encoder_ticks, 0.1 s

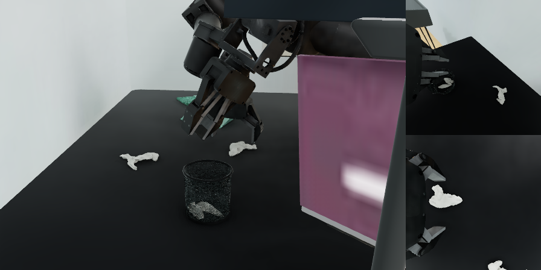R joints -57 -13 100 -100 -119 66 -67, 174 28 22, 0 0 -100, 95 -31 0, 105. L joints 47 21 5 -158 -66 59 -62, 235 348 172, 54 15 -83, -56 -67 -48, 28. Camera 162 1009 401, 9 -94 -34, -100 -10 0
1397,1905,3182,907,700,2796,1290,105,2585,2282,2109,249,1292,2719,1347,28

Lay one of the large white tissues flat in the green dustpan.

1402,1920,3186,922,711,2796,1298,104,2585,2282,2109,249,1292,2719,1347,29
